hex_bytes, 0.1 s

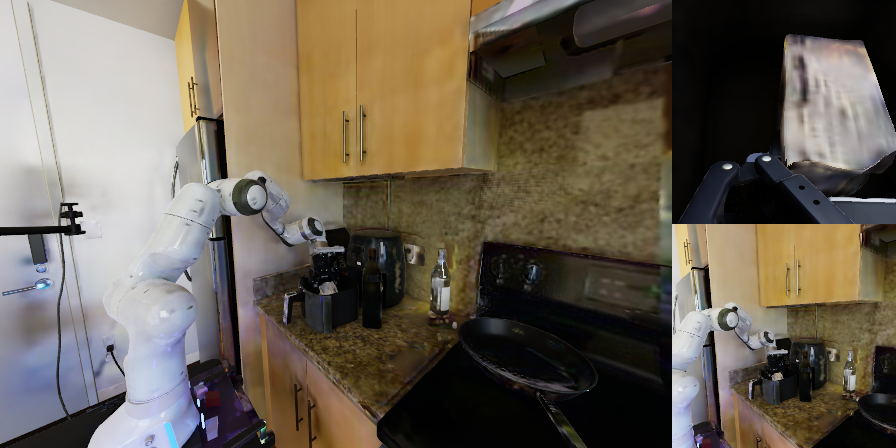R -47 429 935, 20 81 -55, -89 -8 -45, 73. Camera 528, 0 15 99, 100 2 0

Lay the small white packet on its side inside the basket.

8008008008008008009FB
